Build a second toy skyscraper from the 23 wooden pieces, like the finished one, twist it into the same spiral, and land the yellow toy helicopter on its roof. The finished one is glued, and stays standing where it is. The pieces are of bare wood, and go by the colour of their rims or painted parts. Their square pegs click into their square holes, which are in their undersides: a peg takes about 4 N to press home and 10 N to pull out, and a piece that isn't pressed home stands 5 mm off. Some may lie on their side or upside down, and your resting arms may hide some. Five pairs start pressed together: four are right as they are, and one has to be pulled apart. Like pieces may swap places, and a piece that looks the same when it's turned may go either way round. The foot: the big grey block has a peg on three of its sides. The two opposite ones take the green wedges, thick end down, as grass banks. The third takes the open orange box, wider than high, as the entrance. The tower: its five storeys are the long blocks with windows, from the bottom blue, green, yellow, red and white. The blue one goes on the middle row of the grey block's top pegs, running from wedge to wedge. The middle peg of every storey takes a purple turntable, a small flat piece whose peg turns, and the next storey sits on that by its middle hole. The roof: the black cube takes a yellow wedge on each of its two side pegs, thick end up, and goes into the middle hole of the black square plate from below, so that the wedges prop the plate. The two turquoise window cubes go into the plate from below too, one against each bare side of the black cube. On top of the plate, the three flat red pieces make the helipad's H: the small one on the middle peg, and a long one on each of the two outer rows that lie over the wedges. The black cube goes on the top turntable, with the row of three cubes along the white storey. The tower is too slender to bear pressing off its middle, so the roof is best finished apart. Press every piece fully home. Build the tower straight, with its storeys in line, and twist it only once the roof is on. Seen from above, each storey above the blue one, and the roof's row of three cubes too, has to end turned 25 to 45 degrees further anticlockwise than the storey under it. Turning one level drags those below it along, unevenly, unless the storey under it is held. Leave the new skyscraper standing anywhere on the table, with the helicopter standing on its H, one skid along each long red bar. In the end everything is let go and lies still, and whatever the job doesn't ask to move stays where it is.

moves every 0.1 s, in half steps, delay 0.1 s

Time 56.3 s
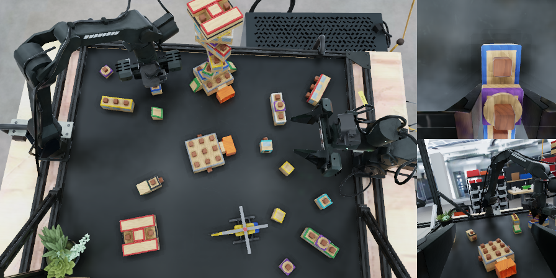C574 R547687308401489503501516599080 L453734368502600491403500478031

L501468502
L502470501
L500468500
L499470502
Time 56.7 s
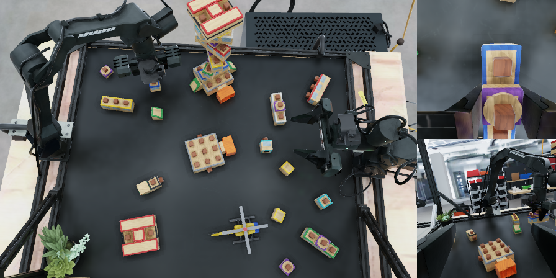C574 R547687308401489503501516599080 L453728368502600491403500478031

L499468502
L499468502
L500480500
L499494502
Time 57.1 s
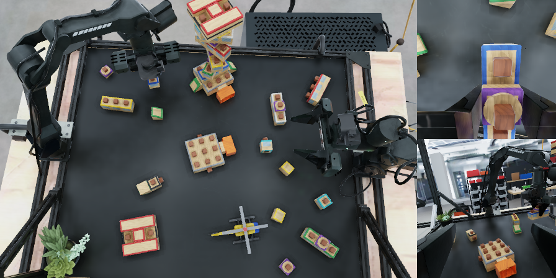C574 R547687308401489503501516599080 L453723368502600491403500478031

hold
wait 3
L501492488
L495476455500498500490
L483458415
